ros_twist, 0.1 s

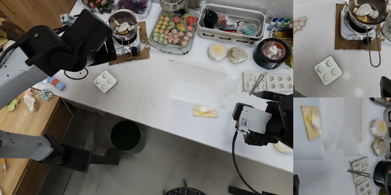R 245 -192 163, 52 39 -76, 84 -9 53, 97. L 322 285 243, 56 25 -79, 41 -91 0, 98. Camera 47 -5 742, 30 19 -94, 22 -97 -12

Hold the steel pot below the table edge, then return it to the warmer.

finished: true
